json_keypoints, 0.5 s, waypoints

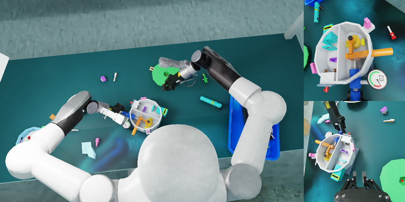R 494 -44 182, -10 65 -75, 97 -9 -22, 16. L 408 186 75, 6 -55 -83, -81 46 -36, 23. Camera 8 51 1260, 36 -2 -93, -9 -100 -1
{"right": {"points": [506.6, -121.9, 271.7, 476.6, -42.0, 185.4, 511.4, -45.4, 177.7]}, "left": {"points": [400.5, 252.1, 174.9, 390.3, 195.8, 67.3, 425.0, 176.0, 82.8]}}

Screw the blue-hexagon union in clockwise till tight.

{"right": {"points": [506.7, -121.9, 271.6, 476.7, -42.0, 185.4, 511.2, -45.4, 177.6]}, "left": {"points": [427.9, 237.5, 183.5, 399.9, 191.7, 75.7, 417.6, 182.5, 76.9]}}
